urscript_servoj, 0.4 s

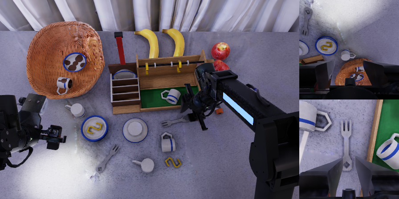R joints 6 131 92 -51 -19 87, 413 -139 49, -4 34 -94, 99 17 2, 22. L joints 8 88 67 -48 5 21, 341 289 200, 35 -2 -94, 22 97 7, 62. Camera 156 18 804, 40 -5 -92, -9 -100 1
servoj([0.1132, 2.2852, 1.6134, -0.8872, -0.3277, 1.5205]) # right
rq_move(188) # right
servoj([0.1332, 1.5366, 1.1660, -0.8462, 0.0811, 0.3732]) # left
rq_move(66) # left

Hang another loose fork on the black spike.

servoj([0.1134, 2.2885, 1.6193, -0.9142, -0.3241, 1.5215]) # right
rq_move(186) # right
rq_move(65) # left
